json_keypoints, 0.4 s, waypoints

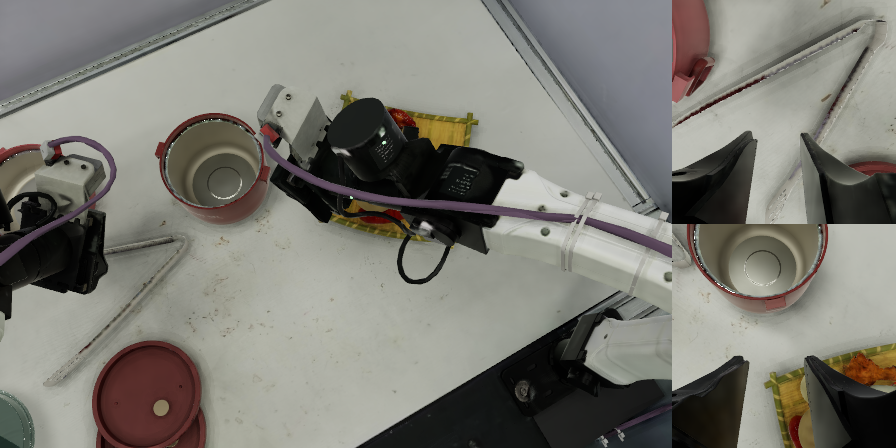R 382 -80 161, 67 45 -59, 58 -82 3, 41. L 433 215 94, 31 -29 -90, -69 -72 -1, 32. Camera 158 2 775, 23 -14 -96, -48 -88 1
{"right": {"points": [301.5, -133.9, 232.2, 364.3, -55.4, 160.0, 399.4, -105.1, 162.1]}, "left": {"points": [395.7, 249.9, 202.7, 415.4, 196.1, 94.1, 451.2, 233.6, 94.4]}}

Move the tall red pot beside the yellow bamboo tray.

{"right": {"points": [339.2, -87.8, 235.3, 375.2, -2.8, 152.9, 421.0, -41.7, 154.8]}, "left": {"points": [429.8, 232.4, 208.0, 474.1, 182.2, 104.0, 501.4, 236.0, 107.2]}}
